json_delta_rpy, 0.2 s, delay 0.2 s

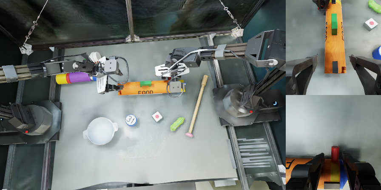R 167 -168 40, 2 0 -100, 0 -100 0, 35. L 133 67 123, -2 -68 -73, -100 5 -2, 60. Camera -181 -17 835, 32 -1 -95, -9 -100 -1

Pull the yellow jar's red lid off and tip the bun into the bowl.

{"right": {"position": {"x": 0.3, "y": 0.4, "z": 0.0}, "grip": 0.58}, "left": {"position": {"x": 6.2, "y": 28.9, "z": -1.1}, "rotation": {"roll": 0.0, "pitch": -0.3, "yaw": 0.3}, "grip": 1.00}}
